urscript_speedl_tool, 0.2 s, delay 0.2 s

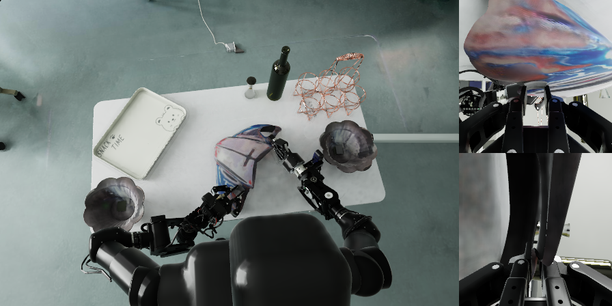R 163 1100 419, -54 20 82, -8 -98 18, 10. L 21 1070 198, 63 51 59, -68 -3 74, 26. Camera 1166, -1 95 31, 100 1 0

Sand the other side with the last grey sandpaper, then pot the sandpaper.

speedl(in_tool([0.000, 0.000, 0.000, 0.00, 0.00, 0.00]), a=5) # right
rq_move(255) # right
speedl(in_tool([0.006, 0.034, -0.003, -0.06, -0.01, -0.16]), a=5) # left
rq_move(255) # left
